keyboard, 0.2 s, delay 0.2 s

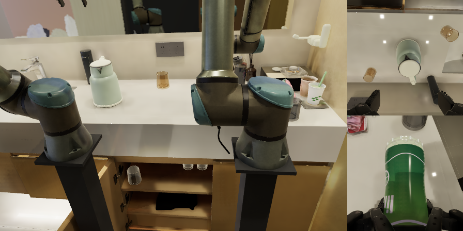R 265 511 1068, 36 93 -12, -33 0 -94, 61. L -394 82 1047, 4 88 48, -100 -1 9, 88. Camera 592, -3 50 87, 100 6 0

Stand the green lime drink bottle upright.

R> r9 s2 i5 e4 j11 x40 L> d31 f40 w34 k2
